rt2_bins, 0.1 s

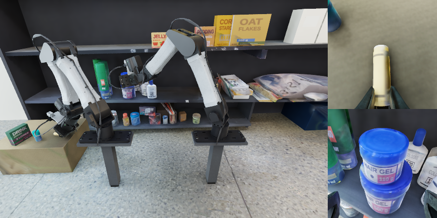R 383 190 135, 83 43 -34, 48 -88 5, 86. L 172 531 -90, 23 62 -75, 94 -33 1, 16. Camera -556 -1 439, 89 -1 -46, -1 -100 0

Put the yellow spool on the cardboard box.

0 128 129 129 129 127 129 33 129 128 128 128 128 128 231
